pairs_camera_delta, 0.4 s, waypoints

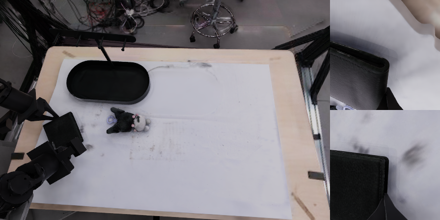R -301 124 529, 1 -17 98, 50 85 14, 0. L -363 25 561, 41 44 80, -50 -62 60, 0. Camera 555, -3 -33 -94

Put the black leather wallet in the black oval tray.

R: position x=+4 y=-8 z=-12 rotation rx=+1.2 ry=-0.5 rz=+0.0 | L: position x=+2 y=-5 z=-13 rotation rx=-1.4 ry=+0.6 rz=+0.1
